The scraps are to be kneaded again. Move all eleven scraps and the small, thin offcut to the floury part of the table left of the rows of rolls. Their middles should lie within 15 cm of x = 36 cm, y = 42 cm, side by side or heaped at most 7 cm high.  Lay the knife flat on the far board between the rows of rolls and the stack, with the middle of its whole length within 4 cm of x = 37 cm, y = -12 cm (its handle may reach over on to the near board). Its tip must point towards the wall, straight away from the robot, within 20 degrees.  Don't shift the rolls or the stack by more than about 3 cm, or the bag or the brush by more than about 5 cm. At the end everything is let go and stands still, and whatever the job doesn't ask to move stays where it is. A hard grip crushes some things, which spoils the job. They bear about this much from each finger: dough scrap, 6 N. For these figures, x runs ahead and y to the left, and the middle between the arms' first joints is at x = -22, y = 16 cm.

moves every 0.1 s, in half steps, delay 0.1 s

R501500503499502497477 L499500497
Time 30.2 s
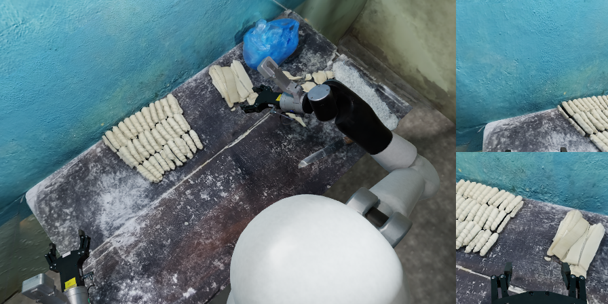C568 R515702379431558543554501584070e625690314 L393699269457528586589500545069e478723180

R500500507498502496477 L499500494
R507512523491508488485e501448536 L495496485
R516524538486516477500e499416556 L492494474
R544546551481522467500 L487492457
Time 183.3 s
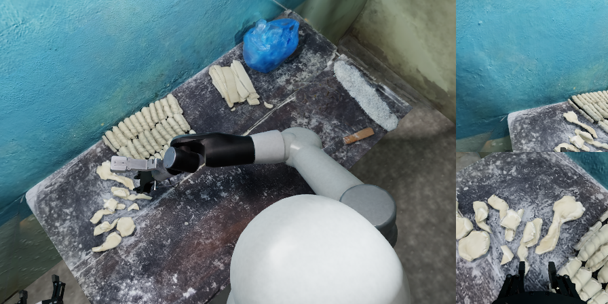C568 R426732318432574497495500600033e548691332 L385693242457528586589500545069e476717165

R619504593500514488500
R619504593500518486500
R617502591500518486500e595464528
R618502590501520484500e592454526
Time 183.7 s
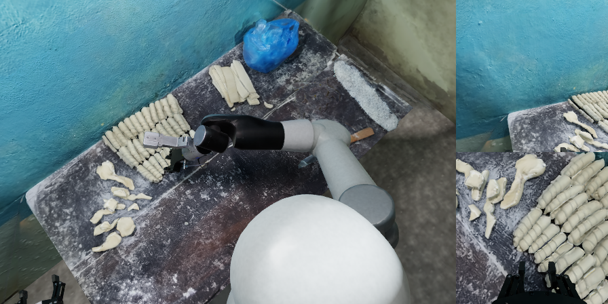C568 R450733335439579502506502600033e568690338 L385693242457528586589500545069e476717165

R619500600502522482500
R617498591499520483500
R619498593498522485500
R620500591498518487500
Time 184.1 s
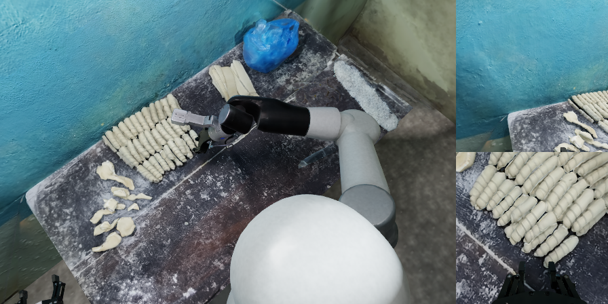C568 R474733353450586509520501598033e585681341 L385693242457528586589500545069e476717165

R620500591499514490500e584438498
R622500592499512490500e580434493
R623496597501512491500
R621496594499514490500
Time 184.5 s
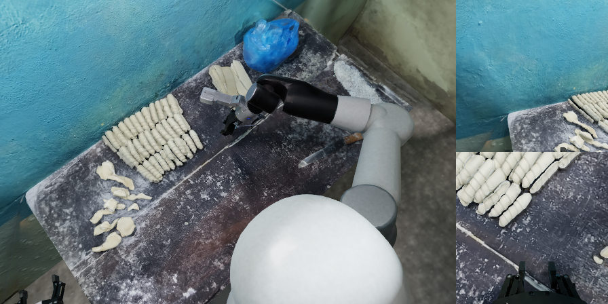C568 R498734370458590511528501596033e601671340 L385693242457528586589500545069e476717165

R623498590497516489500
R621498589496516488500
R621498589497518486500
R606502580497520486500
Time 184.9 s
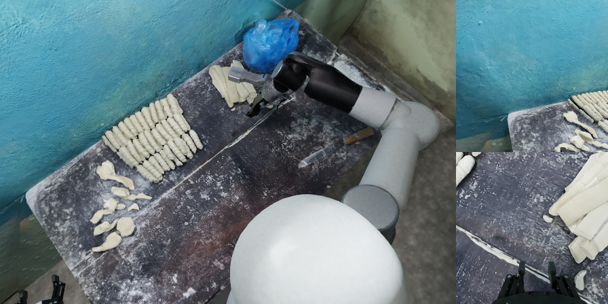C568 R522734388466593513537501593033e610665337 L385693242457528586589500545069e476717165

R595508571496518488500
R567526548495512492500
R544542532498510496500
R520538513
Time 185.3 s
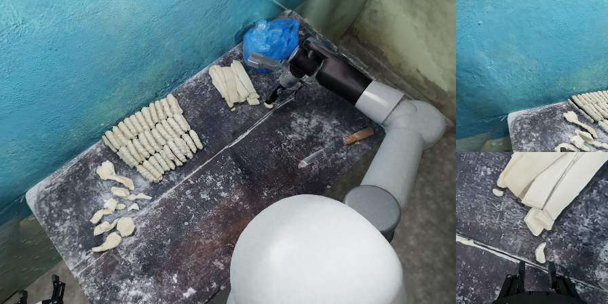C568 R539737401474596514547500588033e611663337 L385693242457528586589500545069e476717165

R507528500
R499512497
R501506498
hold
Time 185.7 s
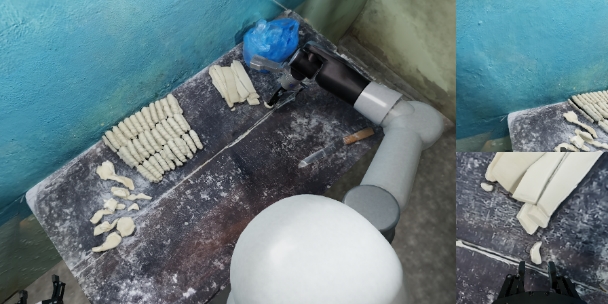C568 R540741401475596513548500588033e611664337 L385693242457528586589500545069e476717165

hold
R497514501
R493528503
R492540502498498499500
R491544504
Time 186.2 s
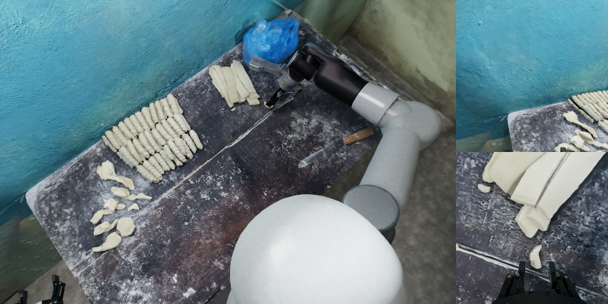C568 R539745402475596513548500588033e609665337 L385693242457528586589500545069e476717165

R492538502
R493532500
R497520501
R498512499
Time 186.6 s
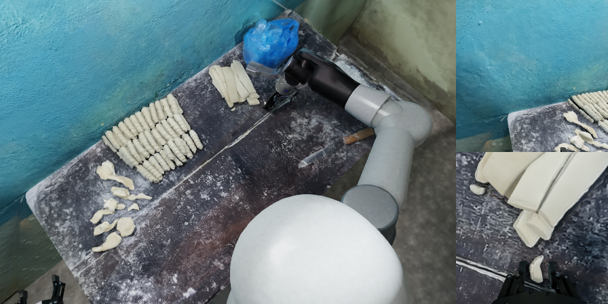C568 R538752403475596513548500588033e606668339 L385693242457528586589500545069e476717165

R500506500500498500486
R500504500500498500486
R501502498498500499491
hold
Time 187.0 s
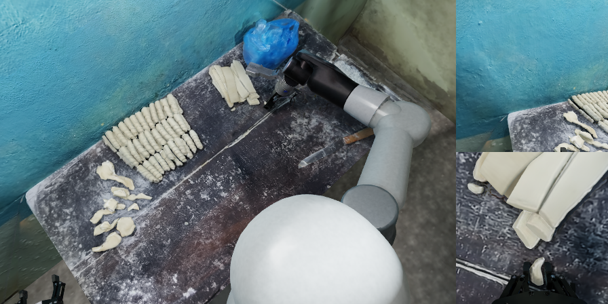C568 R538753403475596513547501588021e606668339 L385693242457528586589500545069e476717165

hold
hold
R500494500
R500488500
R499472502
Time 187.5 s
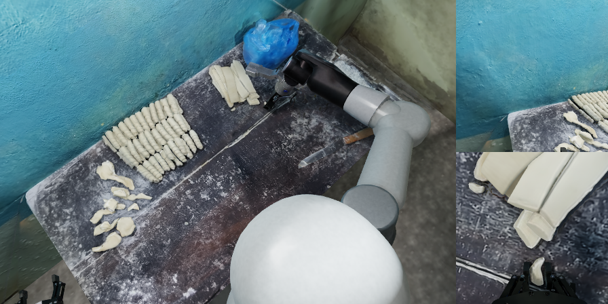C568 R538752403475596512547501588020e606668339 L385693242457528586589500545069e476717165

R500462500
R502456504
R501456506
R501466506
